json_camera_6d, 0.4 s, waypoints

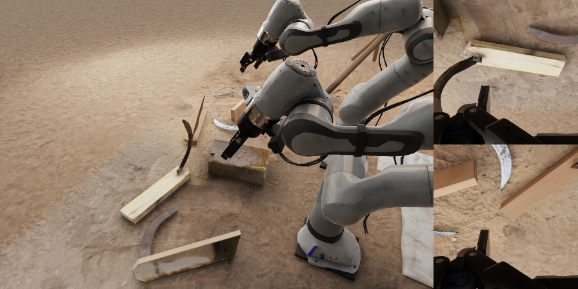R 145 -344 1192, -35 50 79, -77 33 -55, 87. L 40 13 811, -42 53 74, -45 58 -68, 88. Camera 943, -1 -75 -66
{"right": {"position": [0.145, -0.344, 1.192], "rotation": [0.541, 0.796, -0.272, -0.767, 0.333, -0.549], "gripper": 0.087}, "left": {"position": [0.040, 0.013, 0.811], "rotation": [0.786, 0.618, 0.002, -0.454, 0.580, -0.677], "gripper": 0.088}}

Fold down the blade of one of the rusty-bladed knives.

{"right": {"position": [0.095, -0.337, 1.185], "rotation": [0.471, 0.822, -0.319, -0.818, 0.272, -0.507], "gripper": 0.084}, "left": {"position": [0.040, 0.013, 0.811], "rotation": [0.786, 0.618, 0.002, -0.454, 0.580, -0.677], "gripper": 0.088}}
